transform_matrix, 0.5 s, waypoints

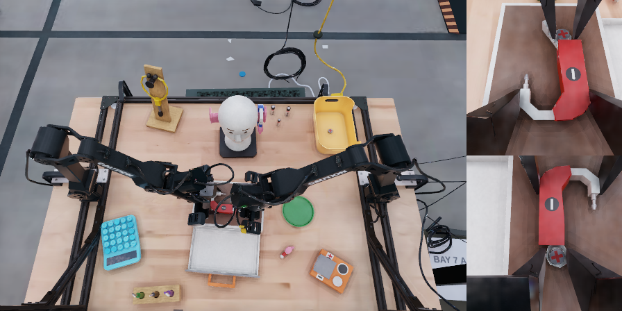R -54 -29 64, 3 43 -90, 100 -8 0, 22. L -35 51 59, -5 -64 -77, -100 7 1, 64. Camera -308 -17 1031, 40 2 -91, 1 -100 -1
right matrix: 0.071 0.997 0.034 -0.054 0.900 -0.078 0.429 -0.029 0.430 0.000 -0.903 0.064; gripper: 0.022
left matrix: -0.047 -0.998 -0.052 -0.035 -0.765 0.069 -0.640 0.051 0.642 0.010 -0.766 0.059; gripper: 0.064

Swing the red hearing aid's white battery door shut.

right matrix: 0.062 0.997 0.053 -0.015 0.793 -0.082 0.604 -0.034 0.606 0.004 -0.795 0.074; gripper: 0.000
left matrix: -0.046 -0.998 -0.052 -0.035 -0.765 0.069 -0.640 0.051 0.642 0.010 -0.767 0.059; gripper: 0.024
